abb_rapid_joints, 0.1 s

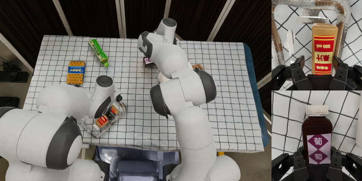R joints 27 46 -19 -90 29 131 21, 676 -87 52, -3 14 -99, -95 -30 -2, 46. L joints -4 -1 -10 -163 10 151 -28, 308 182 62, -16 13 -98, -64 -76 1, 62. Camera 5 -9 1133, 39 2 -92, 5 -100 -1
T_ROB_R: MoveAbsJ [26.8,46.3,-18.5,-90.1,29.2,131.1,21.1], vmax, fine, tool0;
T_ROB_R: g_MoveTo 45.7;
T_ROB_L: MoveAbsJ [-4.1,-0.7,-10.0,-162.6,9.8,150.8,-27.8], vmax, fine, tool0;
T_ROB_L: g_MoveTo 61.8;

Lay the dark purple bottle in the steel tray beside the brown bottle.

T_ROB_R: MoveAbsJ [30.7,37.7,-20.5,-96.2,26.3,128.5,23.9], vmax, fine, tool0;
T_ROB_R: g_MoveTo 5.7;
T_ROB_L: MoveAbsJ [-2.7,-15.7,-6.7,-164.2,6.5,138.7,-17.5], vmax, fine, tool0;
T_ROB_L: g_MoveTo 62.8;
